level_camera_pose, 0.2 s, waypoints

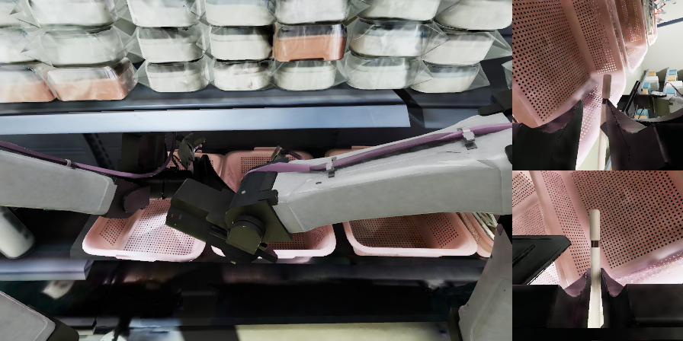R -26 413 323, 7 58 81, 83 41 -37, 10. L -54 407 378, 86 35 36, 46 -83 -32, 25. Camera 532, -1 65 76, 100 1 0
R493603331507558581583541463010 L486602344586535536546417468025

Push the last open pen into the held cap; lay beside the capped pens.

R503599333510558581575549456000 L487597347587531538545419463026
